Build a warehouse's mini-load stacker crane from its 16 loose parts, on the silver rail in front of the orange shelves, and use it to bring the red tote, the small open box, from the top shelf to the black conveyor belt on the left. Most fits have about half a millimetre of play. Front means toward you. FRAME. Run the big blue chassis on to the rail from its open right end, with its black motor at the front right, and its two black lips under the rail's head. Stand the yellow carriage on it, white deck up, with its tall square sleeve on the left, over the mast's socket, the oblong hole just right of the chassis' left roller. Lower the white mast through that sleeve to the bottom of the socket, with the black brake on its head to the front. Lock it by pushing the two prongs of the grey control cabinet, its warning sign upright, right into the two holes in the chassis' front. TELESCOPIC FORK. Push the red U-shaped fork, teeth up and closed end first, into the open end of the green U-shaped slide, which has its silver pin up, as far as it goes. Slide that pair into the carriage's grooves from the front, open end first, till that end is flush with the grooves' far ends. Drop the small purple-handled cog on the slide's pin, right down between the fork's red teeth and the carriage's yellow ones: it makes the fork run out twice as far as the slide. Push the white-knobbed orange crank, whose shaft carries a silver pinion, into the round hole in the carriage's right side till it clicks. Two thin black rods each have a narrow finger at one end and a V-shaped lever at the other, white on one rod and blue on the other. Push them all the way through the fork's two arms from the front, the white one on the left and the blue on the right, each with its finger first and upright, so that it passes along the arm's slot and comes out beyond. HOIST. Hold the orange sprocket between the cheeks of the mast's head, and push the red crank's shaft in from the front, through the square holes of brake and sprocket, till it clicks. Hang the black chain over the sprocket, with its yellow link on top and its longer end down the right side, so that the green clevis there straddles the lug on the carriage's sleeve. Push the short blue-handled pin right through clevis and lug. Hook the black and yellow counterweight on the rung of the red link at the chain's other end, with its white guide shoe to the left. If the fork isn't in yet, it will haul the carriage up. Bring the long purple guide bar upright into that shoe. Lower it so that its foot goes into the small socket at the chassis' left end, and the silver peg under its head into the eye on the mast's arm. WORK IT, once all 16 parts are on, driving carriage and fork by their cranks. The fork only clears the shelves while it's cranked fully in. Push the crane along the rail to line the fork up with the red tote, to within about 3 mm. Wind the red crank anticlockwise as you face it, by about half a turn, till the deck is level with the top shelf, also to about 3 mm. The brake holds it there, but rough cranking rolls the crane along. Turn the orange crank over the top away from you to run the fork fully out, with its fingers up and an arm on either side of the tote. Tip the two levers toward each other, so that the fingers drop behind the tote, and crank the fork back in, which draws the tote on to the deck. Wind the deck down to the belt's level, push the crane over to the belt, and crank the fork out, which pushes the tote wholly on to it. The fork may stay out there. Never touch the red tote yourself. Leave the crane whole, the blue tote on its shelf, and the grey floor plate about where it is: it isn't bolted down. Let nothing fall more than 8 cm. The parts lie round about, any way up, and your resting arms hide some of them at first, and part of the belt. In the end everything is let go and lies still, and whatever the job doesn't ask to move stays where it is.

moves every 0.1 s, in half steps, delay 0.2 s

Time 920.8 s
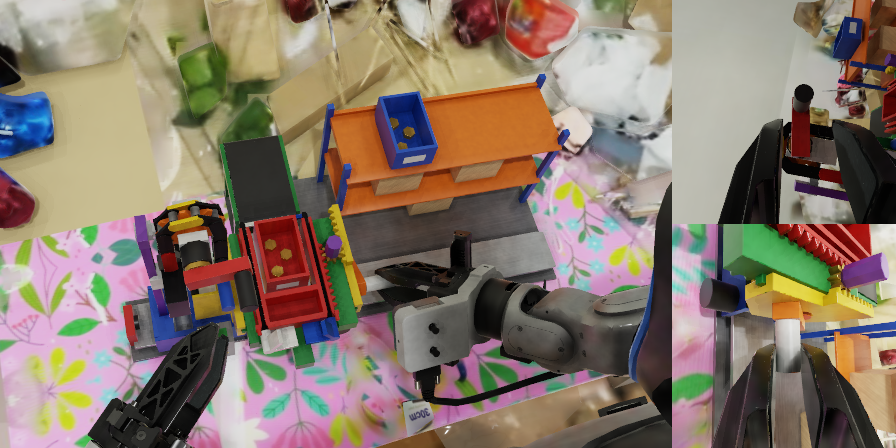C563 R529664318429557541484430570012e600620300 L494629294551487585516599505027e485614221

L504498499
L504498499
L504498499
L506498502
L506498500
L504498499
L504498499
L504498501
L504498501
L504498499
L504498499
L504498501
L504498501
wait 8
L502498505
L507498509
L509498512
R503500499 L509498512
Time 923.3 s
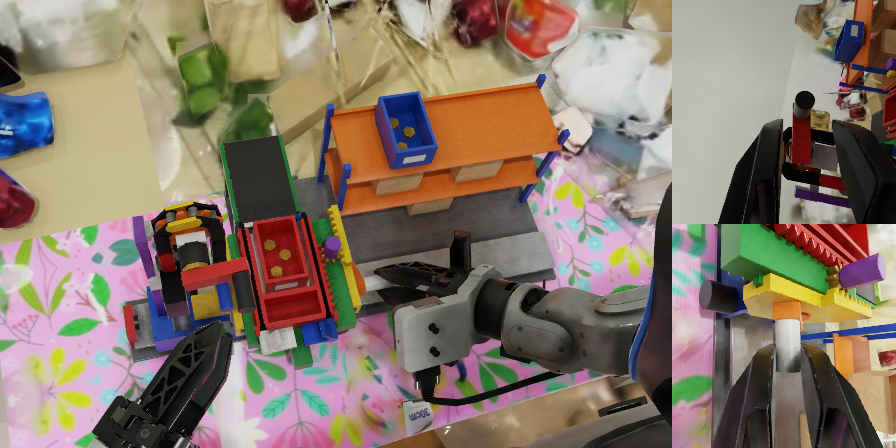C563 R528664318429557541484430570012e600620300 L496629294551487585517598505027e485614222

L507498511
L505498510
L505498510
L505498508
R502500501 L505498508
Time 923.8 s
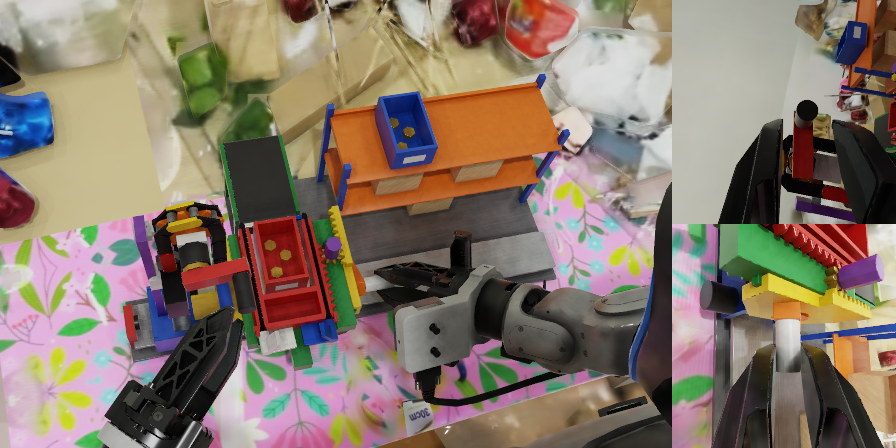C563 R528663318429557541484430570012e601620300 L497628297551487585517598505027e485615222

L504500506
L504500508
L504500508
L505498508
L504498506
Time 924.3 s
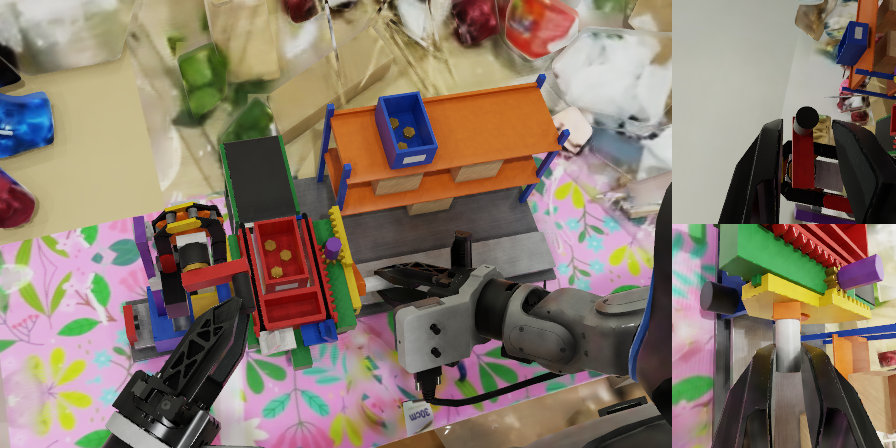C563 R528663318428557541484430570012e601620300 L498628298551487585517598505027e485616223

L504498506
L504498508
L504498508
L504498508
L502500505
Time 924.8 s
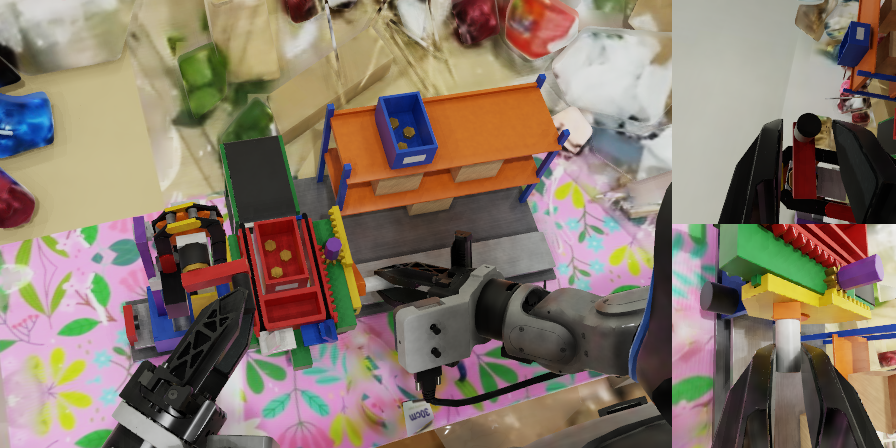C563 R528663318428557541484430570012e601620300 L499628300551487585517598505027e485616224

hold
hold
hold
hold
L500500500500500500481
L500500500500500500481
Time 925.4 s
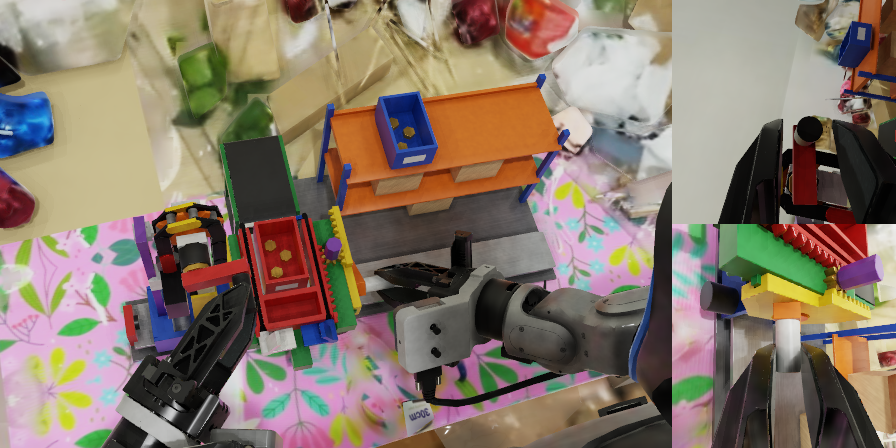C563 R529663318428557541484430570012e601620300 L499628301551487585517598505027e485617224

L500500500500500500491
hold
hold
hold
L500500500500502500505
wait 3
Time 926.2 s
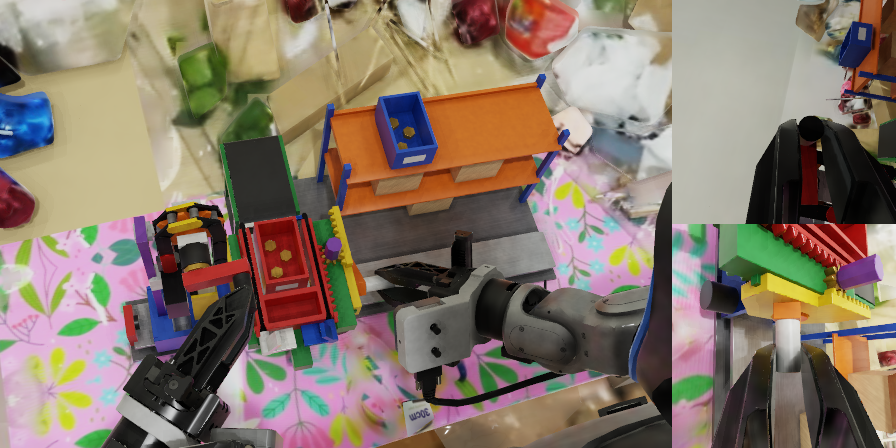C563 R529663318429557541484430570012e601620300 L499628301551486585517598505012e485617224

hold
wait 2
R500498500 L500498500
L500496500
R500494500 L498490499
R500492500 L496486499
